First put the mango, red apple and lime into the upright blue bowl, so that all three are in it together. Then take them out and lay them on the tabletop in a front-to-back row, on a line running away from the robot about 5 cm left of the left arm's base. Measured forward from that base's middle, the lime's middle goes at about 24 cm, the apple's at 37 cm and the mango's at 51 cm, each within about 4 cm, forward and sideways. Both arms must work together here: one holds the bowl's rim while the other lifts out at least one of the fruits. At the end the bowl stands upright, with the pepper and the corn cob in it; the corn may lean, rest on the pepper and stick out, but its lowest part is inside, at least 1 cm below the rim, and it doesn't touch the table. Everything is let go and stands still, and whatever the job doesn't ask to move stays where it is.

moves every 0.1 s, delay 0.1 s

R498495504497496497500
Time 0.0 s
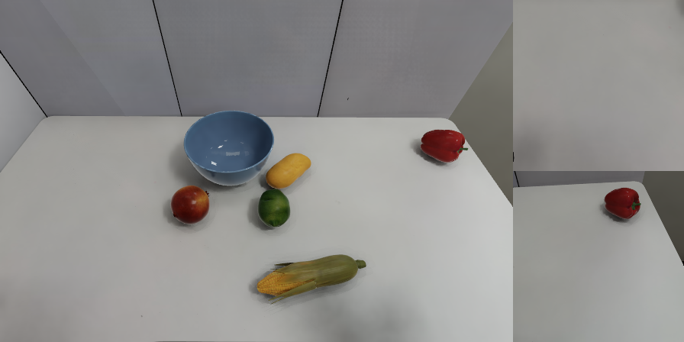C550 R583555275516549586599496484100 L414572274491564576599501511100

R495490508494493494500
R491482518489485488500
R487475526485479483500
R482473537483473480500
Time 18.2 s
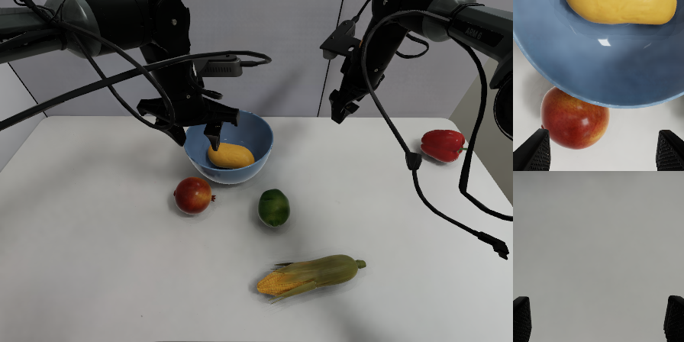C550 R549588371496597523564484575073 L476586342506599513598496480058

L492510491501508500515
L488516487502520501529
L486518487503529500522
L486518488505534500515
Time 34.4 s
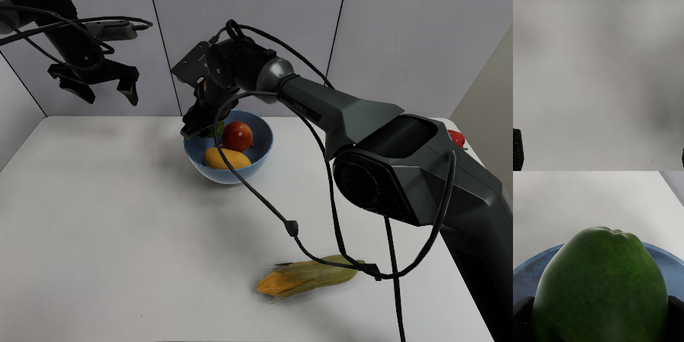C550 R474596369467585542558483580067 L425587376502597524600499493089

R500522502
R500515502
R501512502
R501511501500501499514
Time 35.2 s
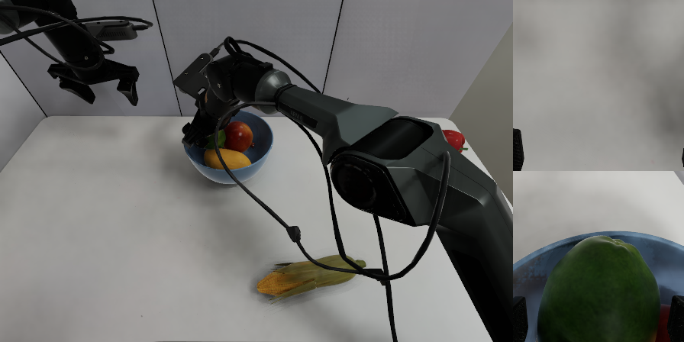C550 R473602369467585542558483580077 L425587376502597524600499493089

R501506500
R503496496
R505487493
R510471487
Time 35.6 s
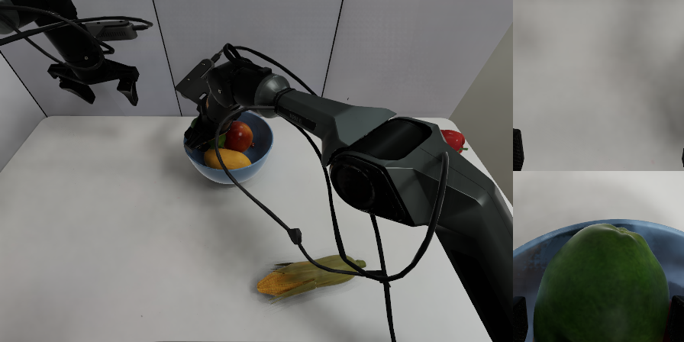C550 R474605368469586541558483580077 L425587376502597524600499493089

R513457484500501502500
R529454489497507507474
R544458496493513511474
R558477508489520516466
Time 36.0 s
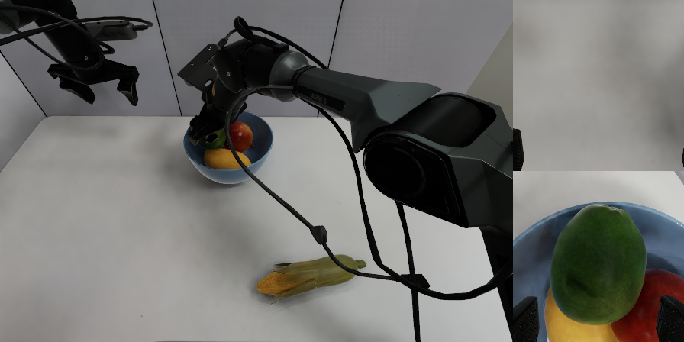C550 R480593363468586541560485578058 L425587376502597524600499493089

R567493520487525518478
R563505522488525517490
R556511520490522515500
R540509514494515511500
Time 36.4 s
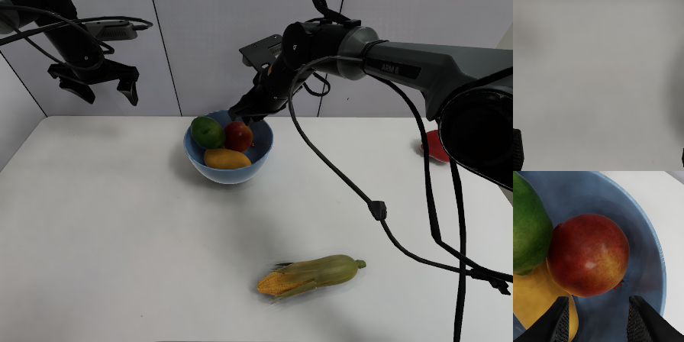C550 R502592369465585538580506560031 L425587376502597524600499493089

R526505509497509507500
R512499505500504504500
R505495502
R501493501
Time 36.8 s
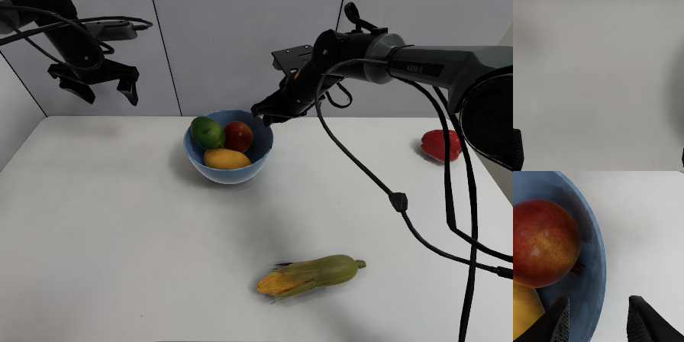C550 R511596372464585538586514550031 L425587376502597524600499493089

R500493501
R500493501
R500493501
R500494500
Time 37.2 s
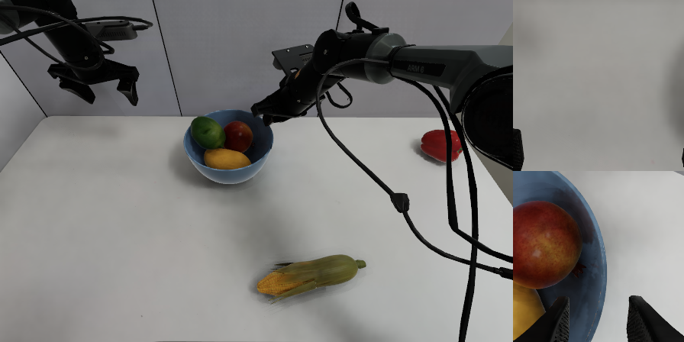C550 R510595372463584539586514550031 L425587376502597524600499493089

R500497500
R501499501
hold
hold
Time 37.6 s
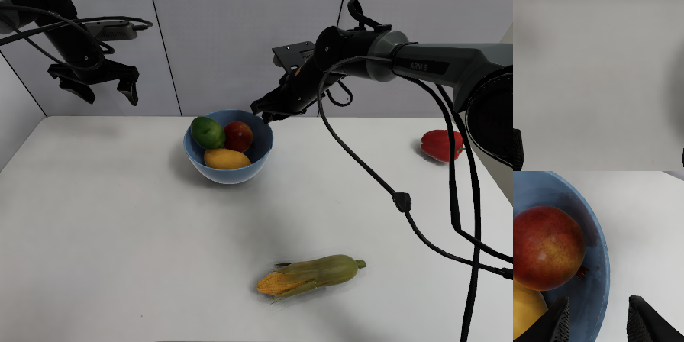C550 R510594372462584539585515550031 L425587376502597524600499493089

hold
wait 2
R497509505 L509500498
R493518509 L517499496
R489526513 L531499492501493497500
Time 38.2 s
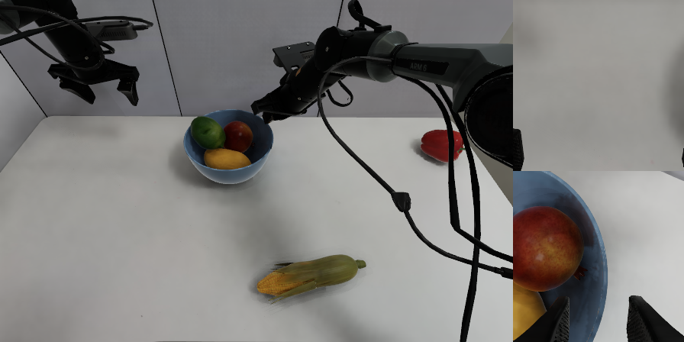C550 R510595373462584539585515550031 L426587376502597524600499494089

R486529515 L542498490501485495500
R488522513 L546496490502475493500
R489514509 L545495492503468493500
R491506506 L543495492503465492494
